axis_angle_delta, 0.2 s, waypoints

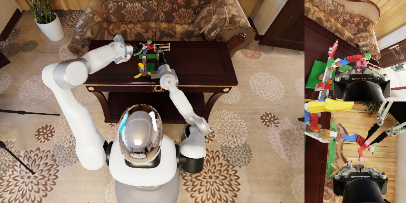R 727 -48 230, 97 22 -2, 0 6 100, 8. L 689 21 253, 67 -52 -53, 3 -70 72, 14. Camera -162 -37 1054, 49 1 -87, 3 -100 1

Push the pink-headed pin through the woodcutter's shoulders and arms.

right position: 0.0 0.0 0.0; rotation: 0.37 -0.87 -0.34 0.1; gripper: 0.0
left position: 0.4 0.0 0.0; rotation: 1.00 0.04 0.03 0.1; gripper: 0.0
